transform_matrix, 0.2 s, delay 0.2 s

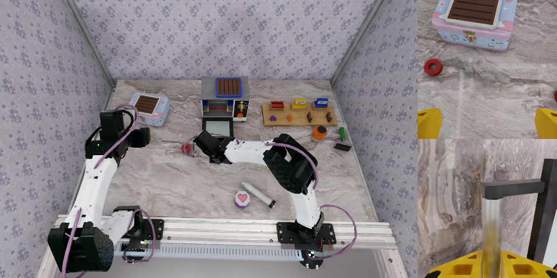R 337 13 30, 64 1 -77, 77 1 64, 11. L 298 313 194, 71 0 -71, -1 -100 -1, 69. Camera -167 13 906, 53 4 -85, 3 -100 -2
right matrix: -0.013 0.768 0.641 0.337 1.000 0.010 0.008 0.013 0.000 0.641 -0.768 0.030; gripper: 0.011
left matrix: 0.705 -0.010 0.709 0.298 -0.011 -1.000 -0.003 0.313 0.709 -0.006 -0.705 0.194; gripper: 0.069

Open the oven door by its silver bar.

right matrix: -0.013 0.772 0.636 0.337 1.000 0.009 0.010 0.013 0.002 0.636 -0.772 0.028; gripper: 0.022
left gripper: 0.070
